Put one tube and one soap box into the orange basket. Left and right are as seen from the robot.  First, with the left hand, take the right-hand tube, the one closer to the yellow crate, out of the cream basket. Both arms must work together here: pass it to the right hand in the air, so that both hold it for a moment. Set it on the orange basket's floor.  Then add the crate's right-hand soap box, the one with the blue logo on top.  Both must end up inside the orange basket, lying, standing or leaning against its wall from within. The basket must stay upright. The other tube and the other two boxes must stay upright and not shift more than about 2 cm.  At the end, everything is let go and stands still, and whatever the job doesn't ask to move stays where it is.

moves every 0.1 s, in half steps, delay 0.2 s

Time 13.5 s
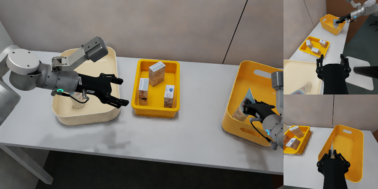C553 R587653361502553585600500497014e610633230 L485627353580557521525500403072e390611278

R498512499
R498514499
R498514499
R500500500500500500490
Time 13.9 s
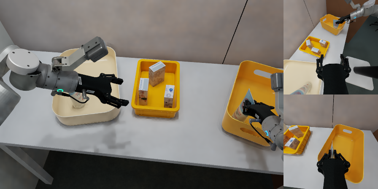C553 R587653361502552585600500497014e610633229 L485627353580557521525500403072e390611278

hold
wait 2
R500502500500500500525
R500502500500500500525
R500502500500500500521
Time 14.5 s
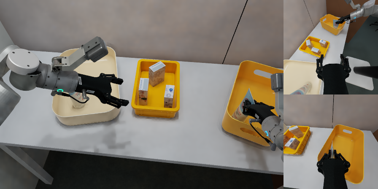C553 R587653362502552585600500497024e610633229 L485627353580557521525500403072e390611278

R500502500500500500505
hold
hold
hold
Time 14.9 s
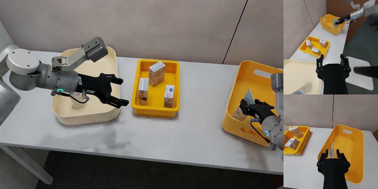C553 R587653362502552585600500497037e610633229 L485627353580557521525500403072e390611278

R498492486500500500524
R498480471500500500524
R496454449500500500516
R493440433
R460424455503504497500
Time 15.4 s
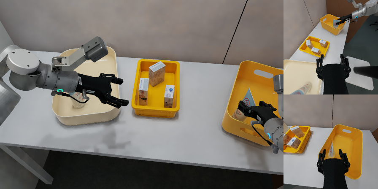C553 R587650356502553585600501497061e611631227 L485627353580557521525500403072e390611278

R428418481503506497500
R385444512504504501500
R372472533506504500500
R355506537504502501500
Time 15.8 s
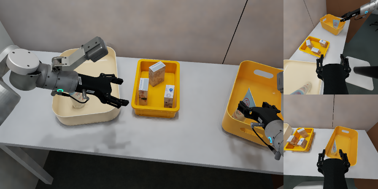C553 R577637351509551585600499490061e609633231 L485627353580557521525500403072e390611278

R359514536504504501500
R364530535502504501500
R368536534502504501500
R374552532502504501500
